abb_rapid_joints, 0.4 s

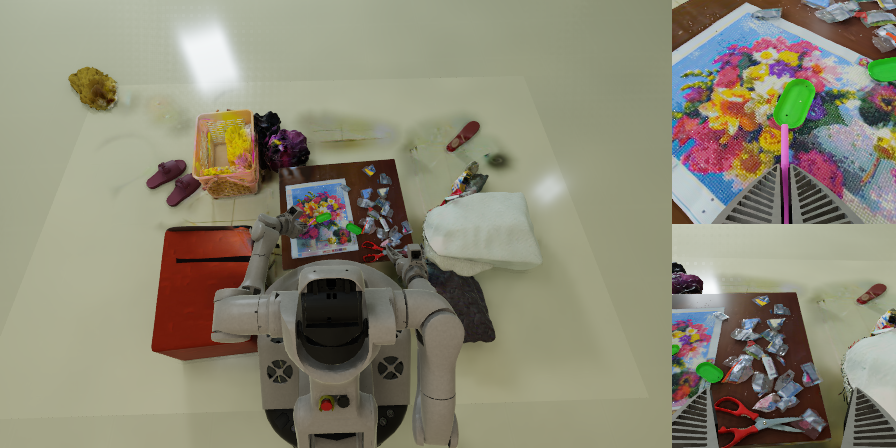R joints -108 0 9 -156 3 -45 5, 351 -278 236, 79 -2 -61, -1 -100 2, 119. L joints 44 9 9 -84 31 40 -52, 551 114 43, 40 -40 -82, -72 -70 -1, 5. Camera -189 -2 1484, 46 -1 -89, -4 -100 0
T_ROB_R: MoveAbsJ [-107.9,0.0,9.0,-155.6,3.0,-45.4,5.3], vmax, fine, tool0;
T_ROB_R: g_MoveTo 119.0;
T_ROB_L: MoveAbsJ [43.6,9.2,9.3,-83.8,30.7,39.7,-51.8], vmax, fine, tool0;
T_ROB_L: g_MoveTo 5.2;

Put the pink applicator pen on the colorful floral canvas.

T_ROB_R: g_MoveTo 119.6;
T_ROB_L: MoveAbsJ [28.9,-3.6,0.5,-62.5,29.5,42.6,-31.8], vmax, fine, tool0;
T_ROB_L: g_MoveTo 1.8;
